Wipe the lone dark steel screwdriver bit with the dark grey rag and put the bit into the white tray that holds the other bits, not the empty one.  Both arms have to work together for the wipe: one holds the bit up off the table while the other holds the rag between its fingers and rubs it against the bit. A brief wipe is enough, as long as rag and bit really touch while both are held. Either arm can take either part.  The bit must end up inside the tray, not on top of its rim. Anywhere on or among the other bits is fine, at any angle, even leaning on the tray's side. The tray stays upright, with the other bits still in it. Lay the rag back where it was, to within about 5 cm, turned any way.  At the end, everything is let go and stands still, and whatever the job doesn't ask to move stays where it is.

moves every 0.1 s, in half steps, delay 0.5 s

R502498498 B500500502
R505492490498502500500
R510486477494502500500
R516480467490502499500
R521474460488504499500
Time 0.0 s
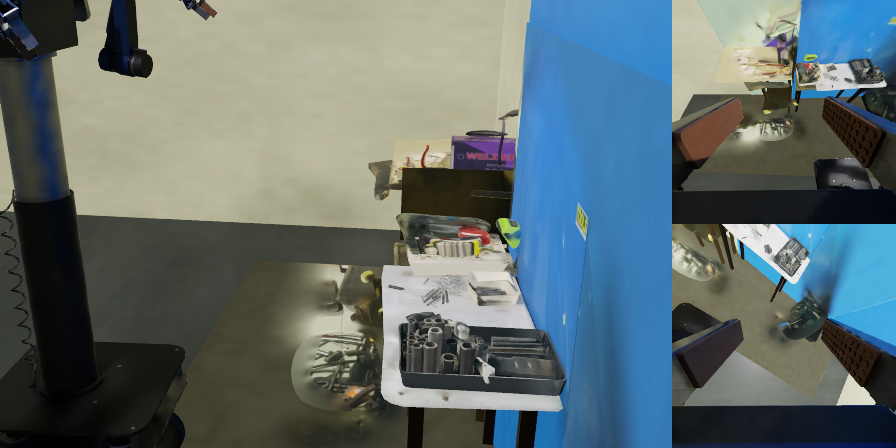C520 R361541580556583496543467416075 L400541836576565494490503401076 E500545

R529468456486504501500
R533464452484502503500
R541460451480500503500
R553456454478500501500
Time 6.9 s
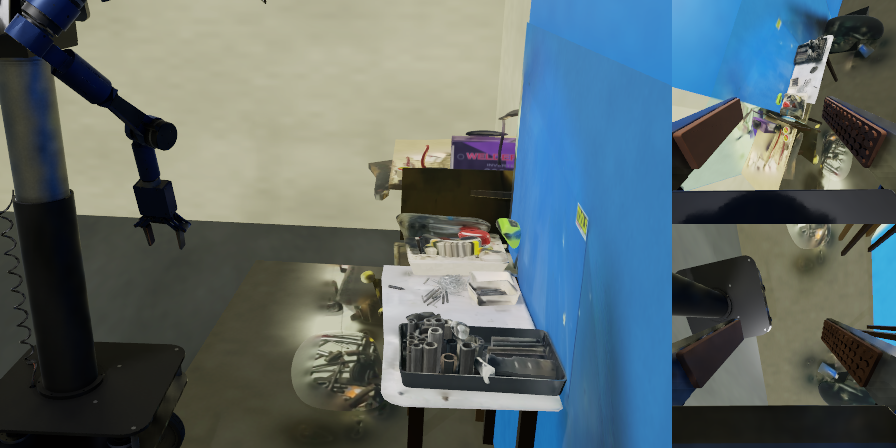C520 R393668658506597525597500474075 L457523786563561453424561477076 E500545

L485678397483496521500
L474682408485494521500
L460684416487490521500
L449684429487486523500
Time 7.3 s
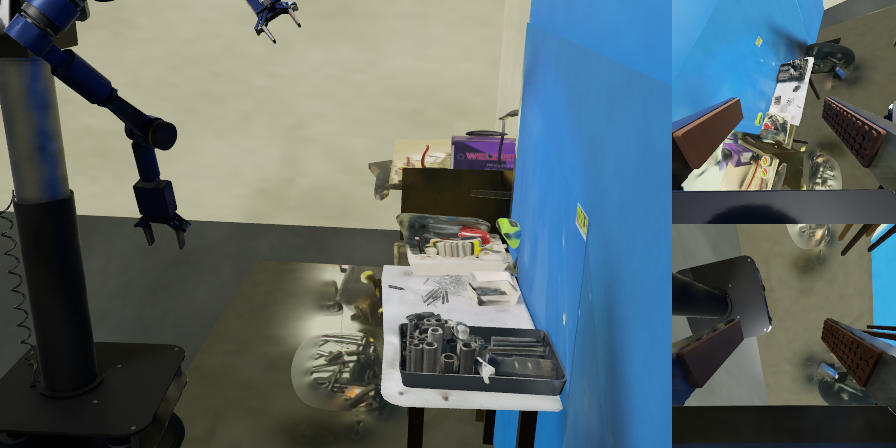C520 R393668658506597525597500474075 L465552758551561439415549479076 E500545

L436680438491484523500
L422678449493482522500
L413668456497482520500
L405658464499482520500
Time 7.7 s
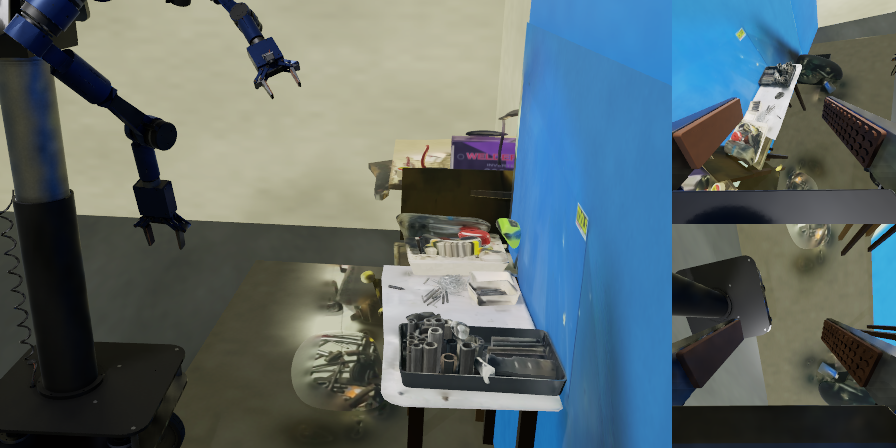C520 R392668658506597525597500474075 L463589737545559433411534470076 E500545

L398646471501482522500
L394632477501482522500
L396616481503484518500
L399602485505486516500
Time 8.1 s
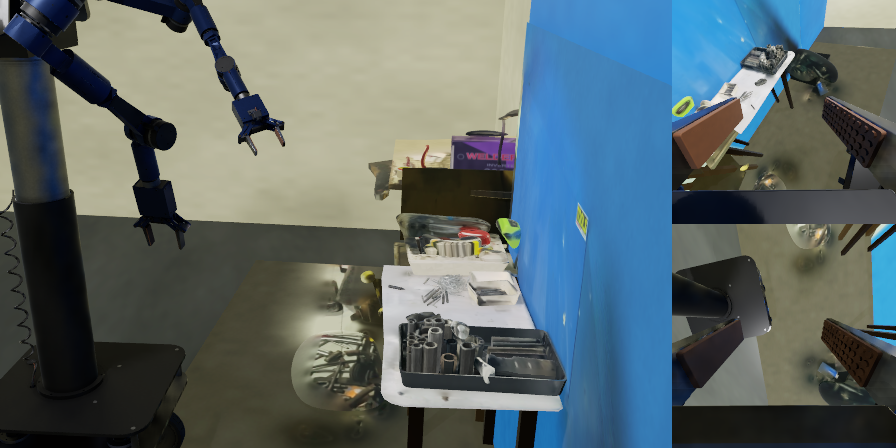C520 R392668658506597525597500474075 L451627725545562436412519457076 E500545

L403586488505488516500
L413572490505488514500
L425558491503490512500
L437544492503494510500
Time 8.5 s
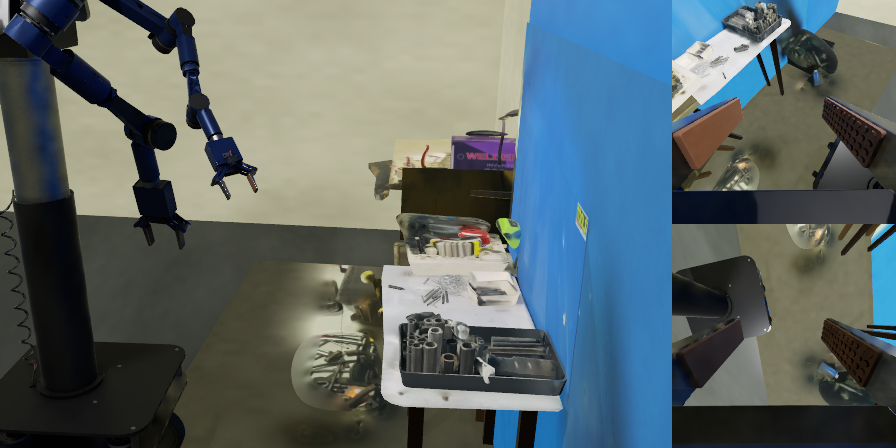C520 R392668658506597525597500474075 L431657721544569443417508445076 E500545

L456530497503496508500
L474514496
L490504497
L496502498
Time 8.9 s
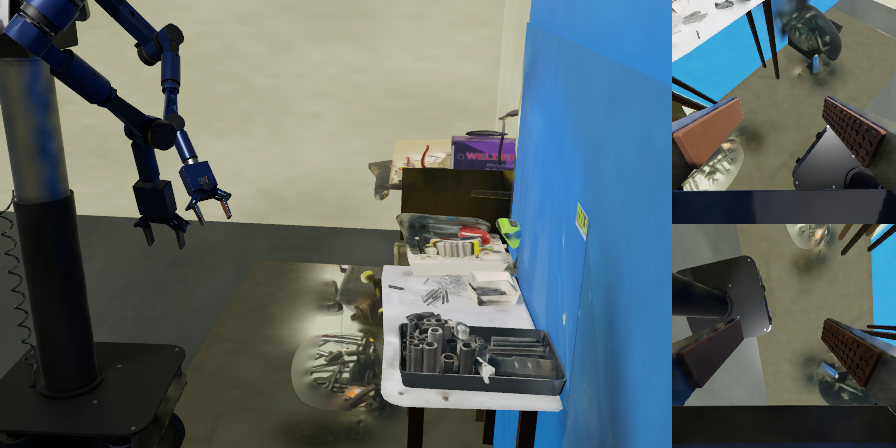C520 R392668658506597525597500474075 L412675719542576450422502437076 E500545

hold
hold
hold
hold
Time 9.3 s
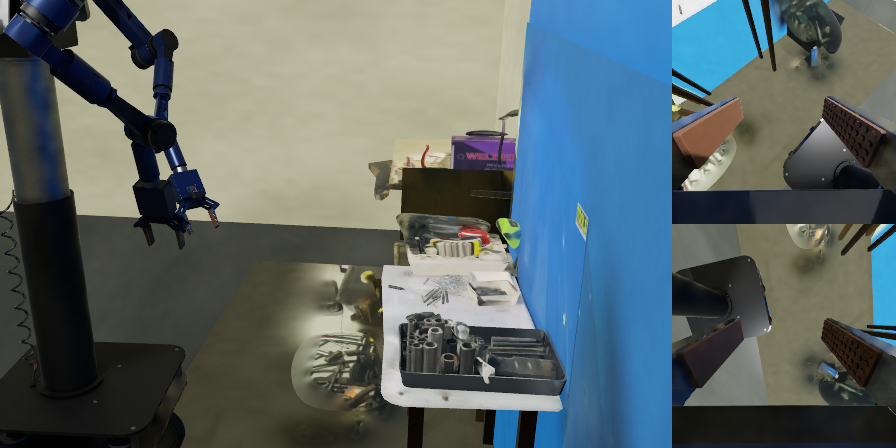C520 R392668658506597525597500474075 L405681719540578452424500435076 E500545

hold
B505501499
B510502498
B515503498
B518504497
B519504497
B519505497
B518505496
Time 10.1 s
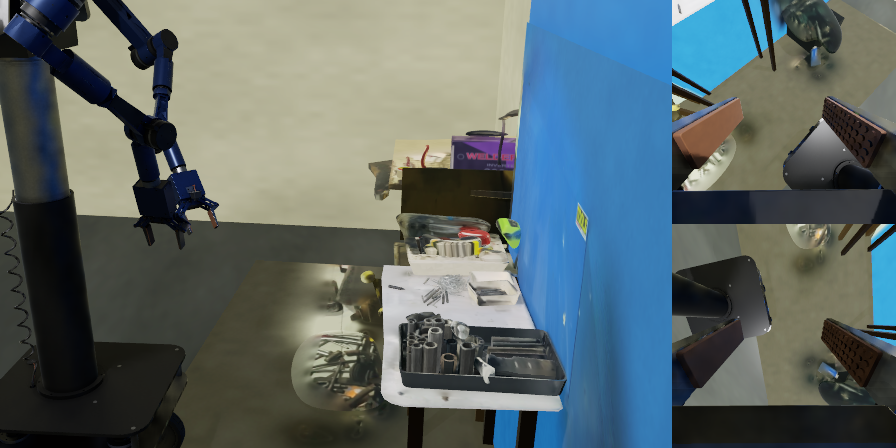C520 R393668658506597525597500474075 L404681719540578452424500435076 E500545

B518505496
B518504497
B519504496
B519504496
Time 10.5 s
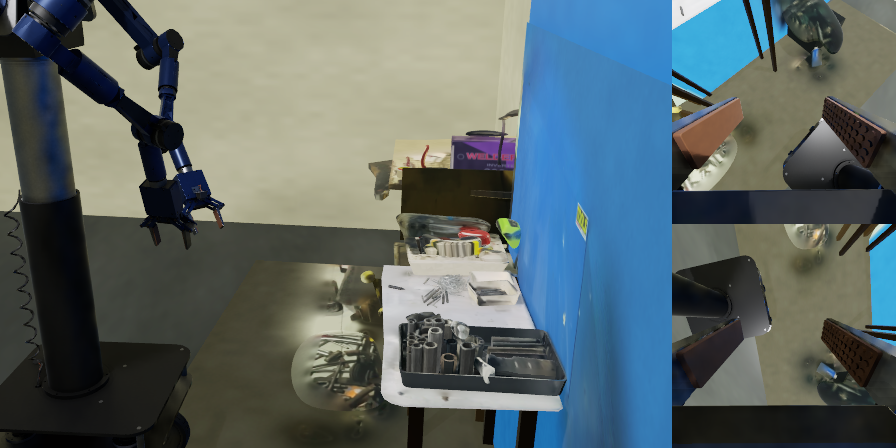C520 R397668658506597525596500474075 L409681719540578452424500436076 E500545

B519504496
B519505497
B518505497
B518505497
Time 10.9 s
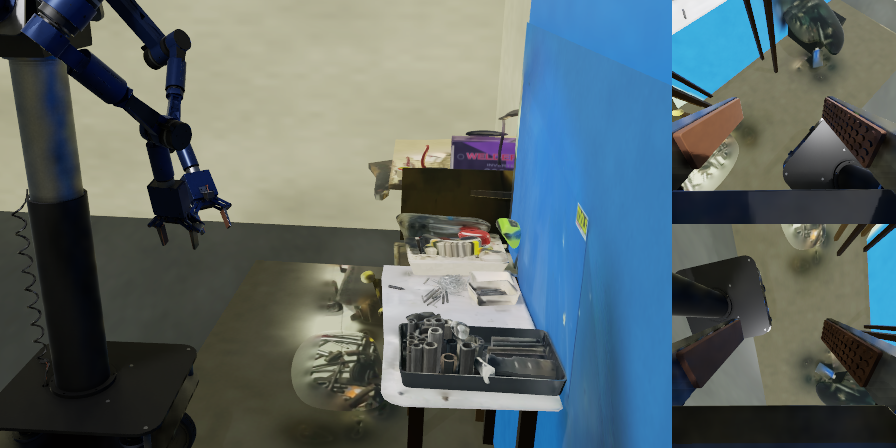C520 R402668658507597525596500473075 L414681719539578452423500436076 E500545

B518505496
B519504496
B519504496
B519504496
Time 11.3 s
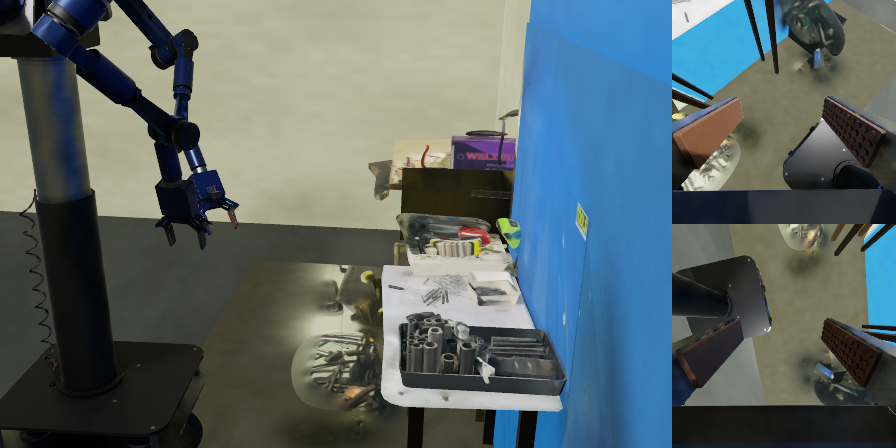C520 R406668658507597525596500472075 L419681719539578452423500437076 E500545

B519504496
B519505497
B519505497
B519505497
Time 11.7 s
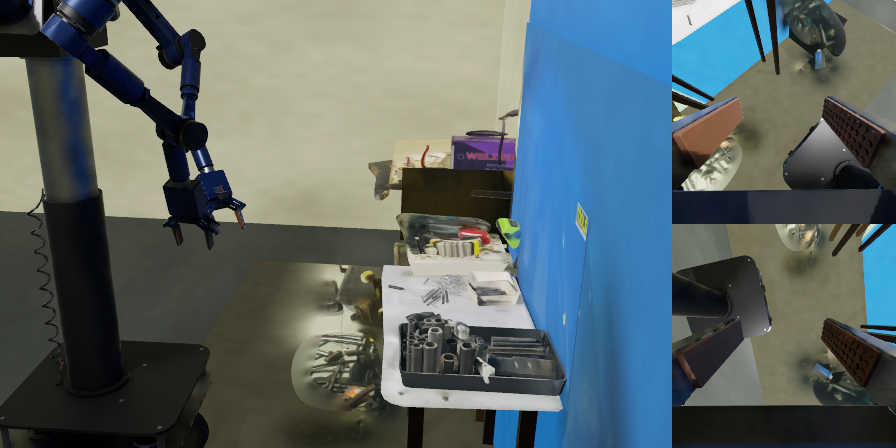C520 R411668658507597525596500472075 L424681718539578452422500437076 E500545

B518504496
B518504496
B518504496
B518505496
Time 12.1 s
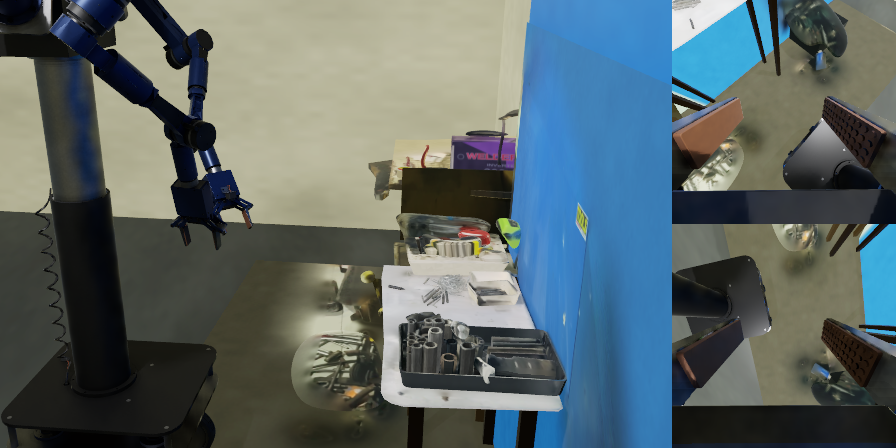C520 R416668658507597525596500471075 L429681718538578451422500438076 E500545

B519505496
B519505497
B519504497
B519504497
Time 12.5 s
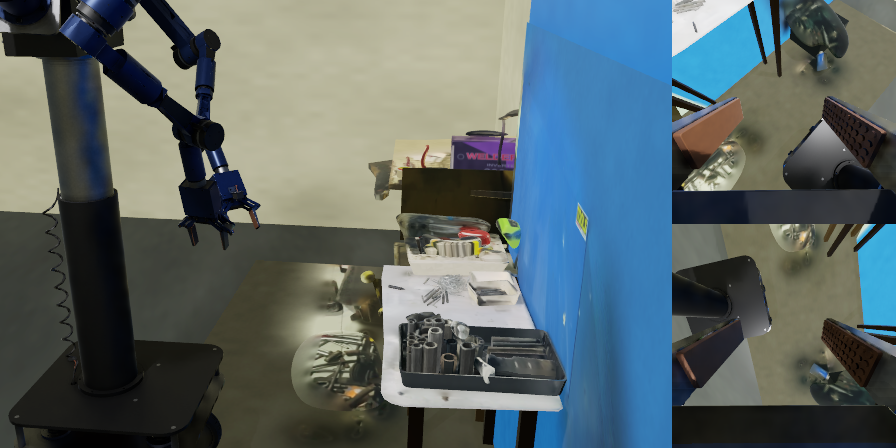C520 R420668658507597525595500470075 L435681718538578451421500438076 E500545

B519504496
B518505496
B518505496
B518505497
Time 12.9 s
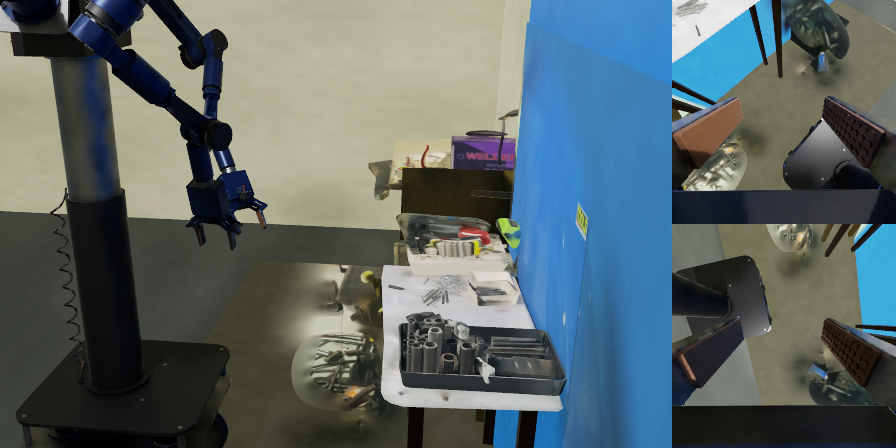C520 R425668657507597525595500470075 L440681718538578451421500439076 E500545

B519504497
B519504496
B519504496
B519505496
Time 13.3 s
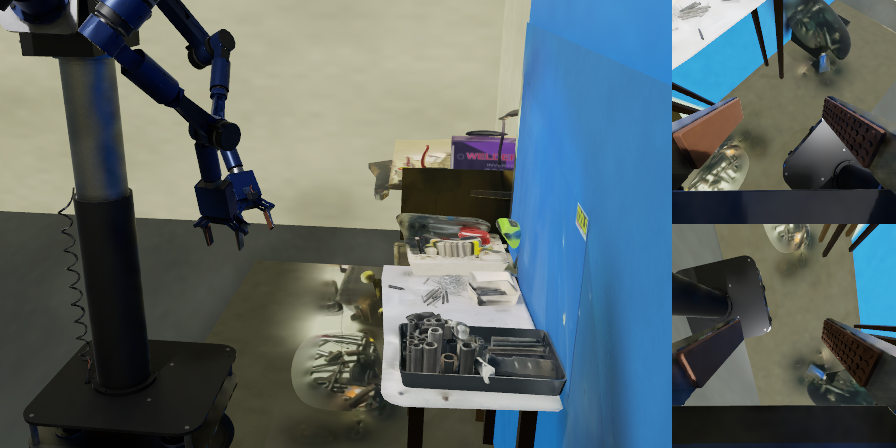C520 R430668657508597525595500469075 L445681717537578450420500439076 E500545

B518505497
B518505497
B518505497
B519504496
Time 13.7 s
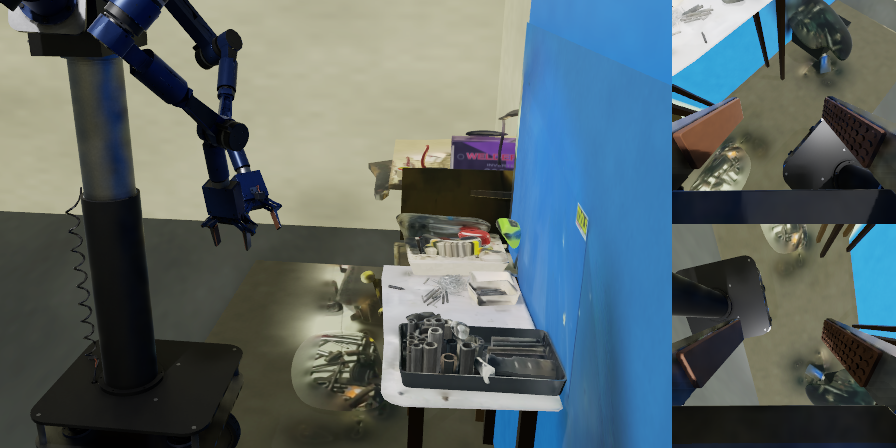C520 R435668657508597525595500468075 L450681717537578450420500440076 E500545

B519504496
B519504496
B519505496
B519505497
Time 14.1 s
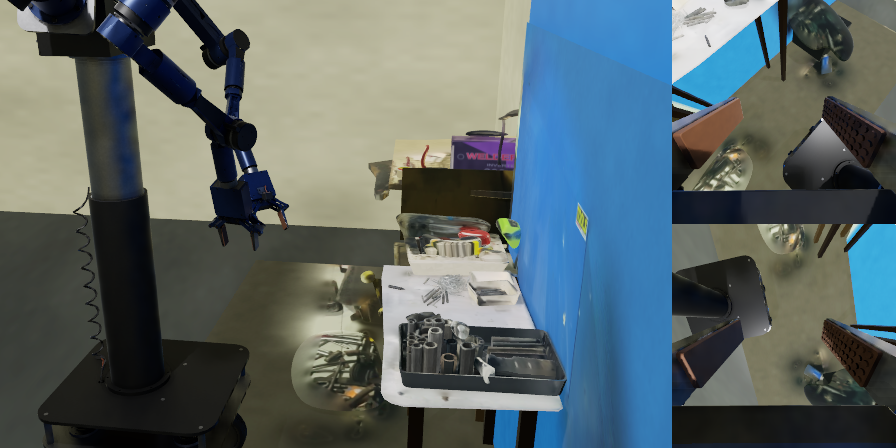C520 R439668657508597525595500468075 L455681717537578450420500440076 E500545

B518505497
B518504497
B518504496
B519504496
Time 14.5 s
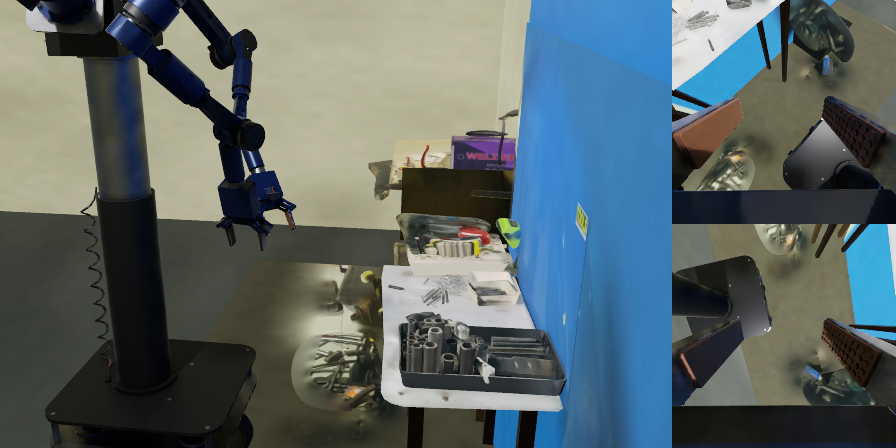C520 R444668656508597525594500467075 L460681716536578450419500441076 E500545

B519505496
B519505497
B519505496
B518505496
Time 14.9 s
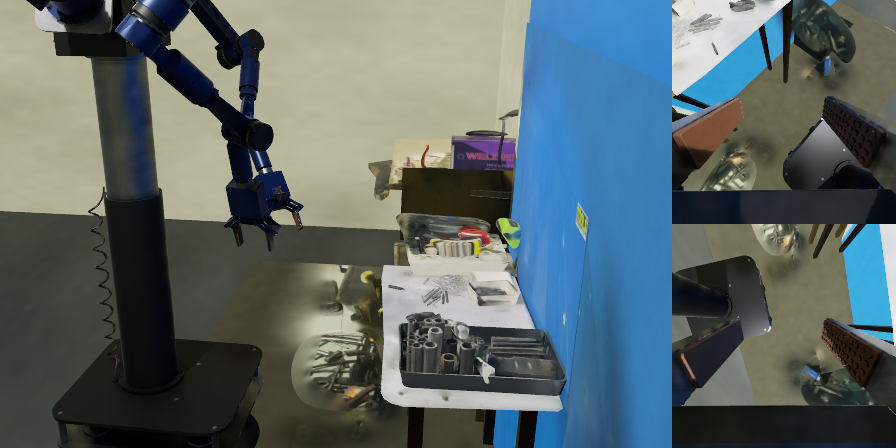C520 R449668656508597525594500466075 L465681716536578449419500442076 E500545

B518504497
B518504497
B519504496
B519505496
